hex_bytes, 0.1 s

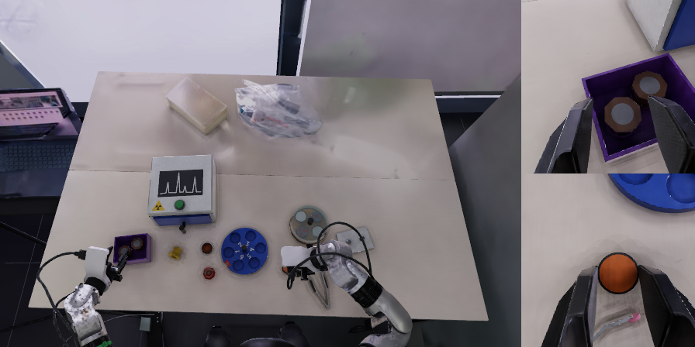R 81 954 179, -58 81 -3, -1 3 100, 29. L -374 921 214, 15 52 84, 98 0 -17, 39. Camera 985, 0 90 43, 100 0 0

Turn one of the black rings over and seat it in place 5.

8317FC7EA7DF8E37DEFFF85488D7C074C7D979586D
